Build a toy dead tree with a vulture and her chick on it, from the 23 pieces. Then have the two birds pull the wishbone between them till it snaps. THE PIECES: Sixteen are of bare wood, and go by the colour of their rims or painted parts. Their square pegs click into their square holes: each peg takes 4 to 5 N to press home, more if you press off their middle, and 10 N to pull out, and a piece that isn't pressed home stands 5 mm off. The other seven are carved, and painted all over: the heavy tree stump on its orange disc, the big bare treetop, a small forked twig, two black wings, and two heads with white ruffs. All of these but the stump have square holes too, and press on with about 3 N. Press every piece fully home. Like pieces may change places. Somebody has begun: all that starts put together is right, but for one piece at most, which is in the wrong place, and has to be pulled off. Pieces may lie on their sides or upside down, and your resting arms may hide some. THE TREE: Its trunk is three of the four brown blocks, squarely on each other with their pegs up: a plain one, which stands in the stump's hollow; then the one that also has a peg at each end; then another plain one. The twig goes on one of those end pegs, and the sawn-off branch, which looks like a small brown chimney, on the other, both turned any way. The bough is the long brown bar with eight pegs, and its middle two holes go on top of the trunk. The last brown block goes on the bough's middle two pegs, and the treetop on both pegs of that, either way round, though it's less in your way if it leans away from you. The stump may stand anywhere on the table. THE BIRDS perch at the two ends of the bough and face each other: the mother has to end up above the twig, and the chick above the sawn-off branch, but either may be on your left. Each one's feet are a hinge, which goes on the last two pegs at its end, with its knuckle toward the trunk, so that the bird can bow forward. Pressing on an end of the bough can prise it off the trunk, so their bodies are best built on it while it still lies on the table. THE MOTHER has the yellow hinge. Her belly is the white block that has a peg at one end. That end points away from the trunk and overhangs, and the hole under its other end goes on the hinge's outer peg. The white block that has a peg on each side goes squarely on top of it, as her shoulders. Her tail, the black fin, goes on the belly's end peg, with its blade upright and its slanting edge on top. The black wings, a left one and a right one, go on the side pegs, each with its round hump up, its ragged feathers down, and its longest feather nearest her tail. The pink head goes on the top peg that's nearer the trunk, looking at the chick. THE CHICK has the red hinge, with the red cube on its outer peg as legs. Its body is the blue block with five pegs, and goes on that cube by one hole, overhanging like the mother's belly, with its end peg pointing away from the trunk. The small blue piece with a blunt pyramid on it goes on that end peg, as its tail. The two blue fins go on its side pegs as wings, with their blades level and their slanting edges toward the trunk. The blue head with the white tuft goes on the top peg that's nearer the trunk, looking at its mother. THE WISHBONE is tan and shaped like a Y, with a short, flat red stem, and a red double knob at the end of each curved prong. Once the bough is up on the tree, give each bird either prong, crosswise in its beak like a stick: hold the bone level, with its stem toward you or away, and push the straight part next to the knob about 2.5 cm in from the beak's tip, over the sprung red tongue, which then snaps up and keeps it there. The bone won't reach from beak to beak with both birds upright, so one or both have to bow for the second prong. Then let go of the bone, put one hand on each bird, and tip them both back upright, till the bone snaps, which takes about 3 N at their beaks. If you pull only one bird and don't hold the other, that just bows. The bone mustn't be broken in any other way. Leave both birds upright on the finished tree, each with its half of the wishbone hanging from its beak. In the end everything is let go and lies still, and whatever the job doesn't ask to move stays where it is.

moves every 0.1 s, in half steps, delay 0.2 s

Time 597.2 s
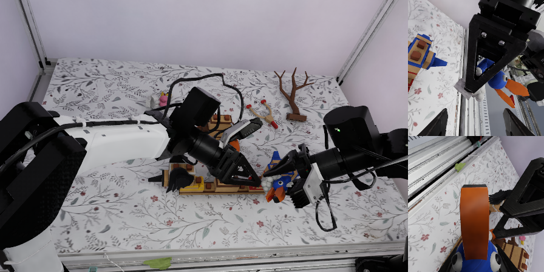C551 R551633328425566498445440558042 L543628328589533470500432426065

L499504504504506494500
L500506506509510488500
L501506508513516484500
L501502504516522479500
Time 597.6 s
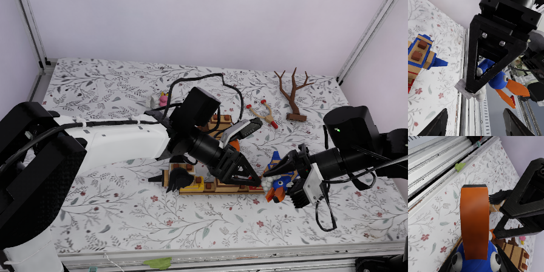C551 R551633328425566498445440558042 L543628328589534470500433426065

L499496504519524476500
L500488506520526473500
L503480508523526470500
L503478508523528470500
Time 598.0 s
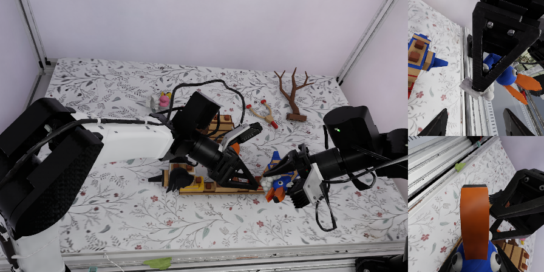C551 R551633328425566498445440558042 L543632328588531465492437423065

L500480506523528470500
L499482504521528471500
L497486503519526472500
L496488499516526475500
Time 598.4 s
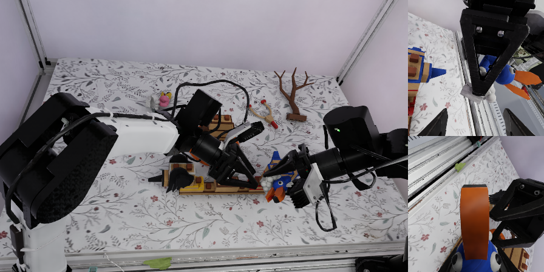C551 R551633328425566498445440558042 L544632330588526459477447418065

L494488500516526475500
L494488502516526475500
L492490501514526476500
L491492499513526476500
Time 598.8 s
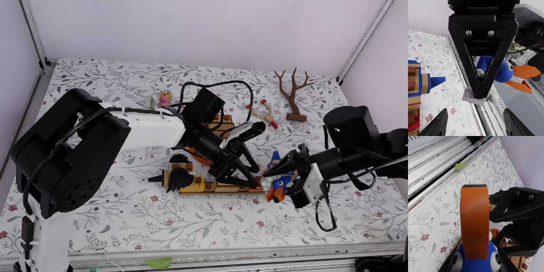C551 R551633328425566498445440558042 L545632331585522453464458416065

L496494489511526477500
L501494480510528475500
L508494469504520482500
L514492467499514485500
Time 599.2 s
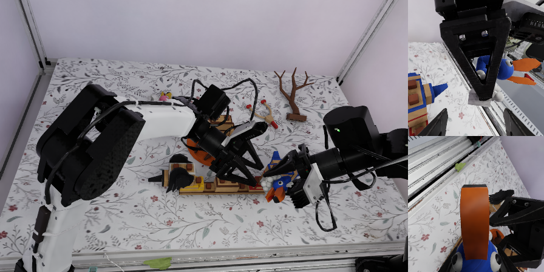C551 R551633328425566498445440558042 L547633332582520446452471417065

L510488464495510491500
L512480470493508492500
L510472479495504491500
L508474482493504492500
